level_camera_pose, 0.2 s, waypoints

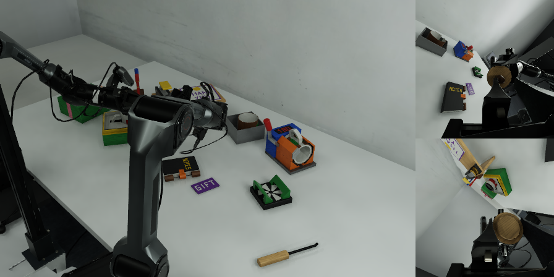R -126 535 970, -64 32 70, -41 63 -66, 57. L -157 524 972, 96 8 -25, -11 -74 -66, 37. Camera 738, 0 54 84, 100 1 0
R468634493436532570459563434057 L461631493596508475489426434037

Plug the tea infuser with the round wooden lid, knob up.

R468634493436532570459563434052 L464632494597510476492426434037
